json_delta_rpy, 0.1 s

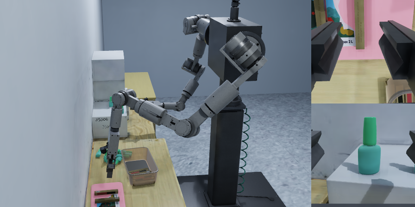R 453 -380 174, 98 17 12, 17 -98 0, 74. L 568 322 120, 15 1 -99, 6 -100 0, 34. Camera 512 1774 972, -10 -93 -34, -99 10 0

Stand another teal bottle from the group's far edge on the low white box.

{"right": {"position": {"x": -3.5, "y": -0.6, "z": 5.0}}, "left": {"grip": 0.48}}
